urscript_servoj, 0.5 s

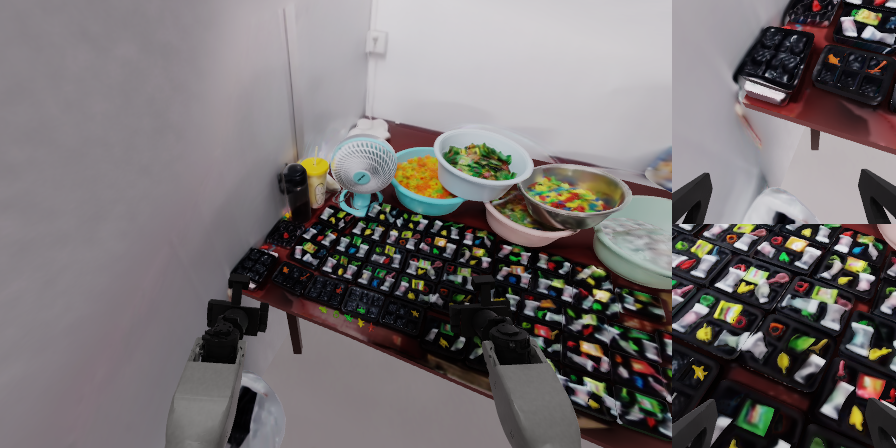R joints 5 -8 0 97 -1 -40 0, 606 -283 149, 79 -6 -61, 1 -99 11, 90. L joints -5 8 0 -97 0 39 0, 608 286 146, 80 7 -60, -1 -99 -14, 89. Torso joints -170. Base. Camera 157 58 873, 72 0 -70, 0 -100 1
servoj([0.0813, -0.1395, -0.0045, 1.6980, -0.0162, -0.7014, 0.0078]) # right
rq_move(1) # right
servoj([-0.0810, 0.1416, 0.0029, -1.6883, -0.0018, 0.6855, 0.0057]) # left
rq_move(2) # left
set_torso([-0.170])
set_base([0.000, 0.000, 0.0000])

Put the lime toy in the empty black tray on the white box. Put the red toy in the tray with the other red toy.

rq_move(2) # right
set_base([0.023, -0.009, 0.0015])
